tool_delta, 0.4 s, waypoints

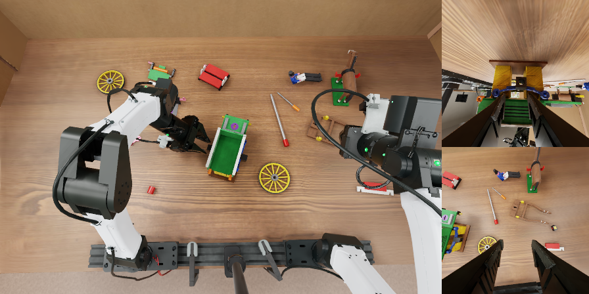R 307 555 213, 6 85 52, 99 0 -11, 47. L -50 706 243, 67 70 -22, 28 4 96, 37. Camera 791, 0 95 32, 100 0 0

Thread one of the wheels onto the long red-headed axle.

R500500500500500500501 L500508490498501503501
